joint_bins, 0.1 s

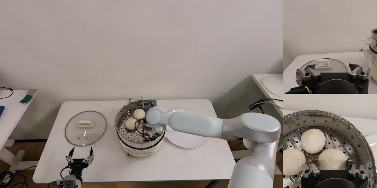R joints 21 53 -72 101 131 -18 59, 568 -90 173, 50 6 -86, 12 -99 0, 70. L joints 102 -84 -33 -120 -5 4 -4, 413 272 165, 97 7 -24, 5 -100 -6, 90. Camera 13 -37 1001, 68 0 -73, -1 -100 0

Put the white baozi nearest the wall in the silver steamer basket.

128 128 128 128 128 128 128 142 128 128 128 128 128 128 128 255
